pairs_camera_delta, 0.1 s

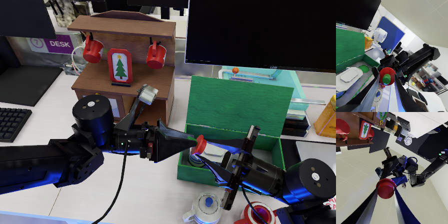R 74 74 457, -90 -41 12, -43 86 -28, 32. L 39 57 456, 100 3 -2, -2 19 -98, 34. Camera 607, 0 -69 -72

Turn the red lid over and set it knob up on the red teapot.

R: position x=+0 y=+0 z=+0 rotation rx=+0.0 ry=+0.0 rz=+0.0 grip=-11 | L: position x=+0 y=-1 z=+0 rotation rx=+0.1 ry=-0.1 rz=-0.4 grip=-2
